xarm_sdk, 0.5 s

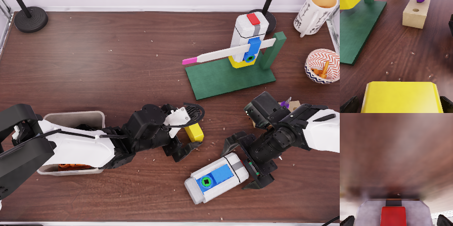R 169 -172 29, -24 44 -86, -87 -49 -1, 94. L 280 -55 34, 37 -78 -50, -90 -43 0, 94. Camera 3 0 723, 43 0 -90, 0 -100 0
right.set_servo_cartesian([168.8, -172.0, 28.6, -179.6, 30.3, -60.5])
right.set_gripper_position(845)
left.set_servo_cartesian([279.7, -55.3, 33.7, 179.9, -59.7, -64.5])
left.set_gripper_position(845)

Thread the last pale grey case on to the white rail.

right.set_servo_cartesian([168.6, -171.6, 27.4, -179.7, 30.1, -60.9])
right.set_gripper_position(811)
left.set_servo_cartesian([278.1, -56.7, 34.4, 179.9, -59.9, -64.9])
left.set_gripper_position(810)
